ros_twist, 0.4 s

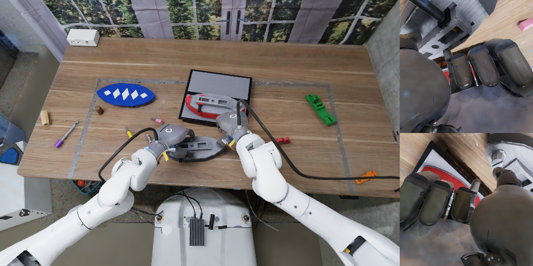R 464 -73 96, 1 1 -100, -99 15 -1, 28, tips -67 -145 227, -65 -182 227, -31 -144 132, -12 -150 120, 3 -158 114. L 437 36 62, 0 -27 -96, 100 2 -1, 39, tips -71 140 222, -69 190 223, -29 146 128, -12 151 120, 5 160 111. Camera 121 -9 855, 42 1 -91, 0 -100 -2

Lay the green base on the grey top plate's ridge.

right_twist: {linear: {x: 0.075, y: -0.193, z: 0.019}, angular: {x: 0.08, y: -0.11, z: -0.55}}
right_gripper: {position: 0.039}
right_thumb: {thumb_x: -0.006, thumb_y: 0.010, thumb_z: 0.002}
right_index: {index_x: -0.006, index_y: -0.013, index_z: 0.003}
right_middle: {middle_x: 0.000, middle_y: 0.000, middle_z: 0.000}
right_ring: {ring_x: 0.000, ring_y: 0.000, ring_z: 0.000}
right_little: {little_x: 0.000, little_y: 0.000, little_z: 0.000}
left_twist: {linear: {x: -0.055, y: 0.064, z: 0.120}, angular: {x: 0.25, y: -0.28, z: -0.29}}
left_gripper: {position: 0.042}
left_thumb: {thumb_x: 0.000, thumb_y: 0.000, thumb_z: 0.000}
left_index: {index_x: 0.000, index_y: 0.000, index_z: 0.000}
left_middle: {middle_x: 0.000, middle_y: 0.000, middle_z: 0.000}
left_ring: {ring_x: 0.000, ring_y: 0.000, ring_z: 0.000}
left_little: {little_x: 0.000, little_y: 0.000, little_z: 0.000}
